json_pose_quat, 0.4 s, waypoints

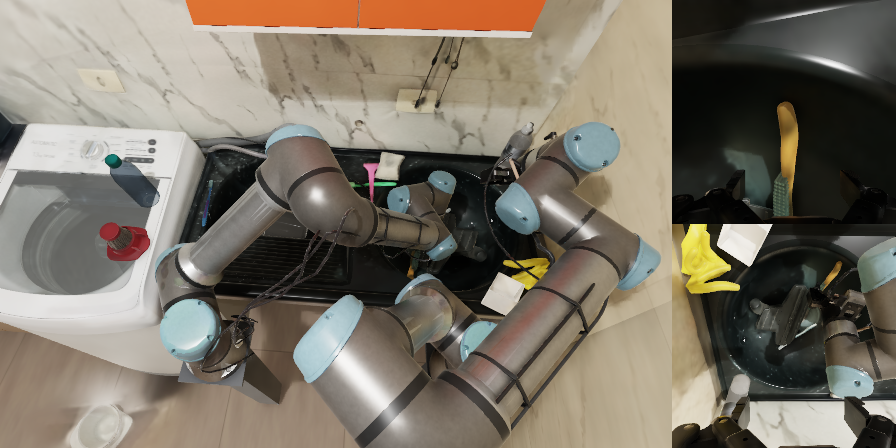R 370 -367 348, 45 1 -89, -1 100 0, 87. L 347 -230 -53, -36 10 -93, 26 97 0, 88. Camera -184 -7 1039, 51 3 -86, 7 -100 1
{"right": {"position": [0.370, -0.367, 0.348], "rotation": [0.232, -0.005, 0.973, 0.004], "gripper": 0.087}, "left": {"position": [0.347, -0.230, -0.053], "rotation": [0.187, -0.126, -0.974, -0.025], "gripper": 0.088}}

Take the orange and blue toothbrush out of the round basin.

{"left": {"position": [0.346, -0.231, -0.056], "rotation": [0.189, -0.126, -0.973, -0.026]}}
